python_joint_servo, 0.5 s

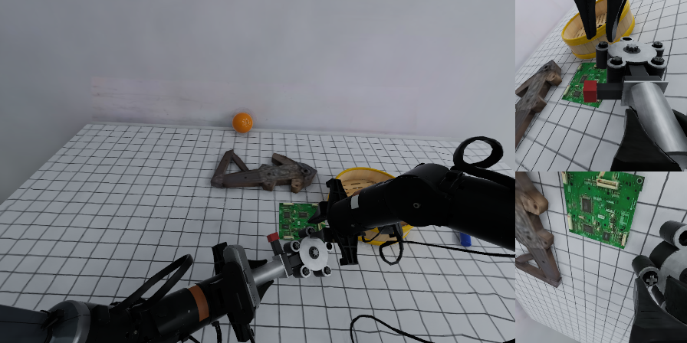R joints 32 83 -55 3 36 116, 286 -100 123, 33 33 -88, -93 -6 -37, 20. L joints -56 90 -19 -5 -43 32, 209 5 90, 54 -73 -41, -82 -36 -45, 29. Camera 23 30 512, 74 -2 -68, 1 -100 4
right.servo_j([0.551, 1.445, -0.961, 0.056, 0.620, 2.019])
right.gripper.move(0.020)
left.servo_j([-0.978, 1.570, -0.339, -0.094, -0.755, 0.564])
left.gripper.move(0.029)

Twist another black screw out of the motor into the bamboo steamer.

right.servo_j([0.562, 1.465, -0.929, 0.037, 0.552, 2.024])
right.gripper.move(0.019)
left.gripper.move(0.000)
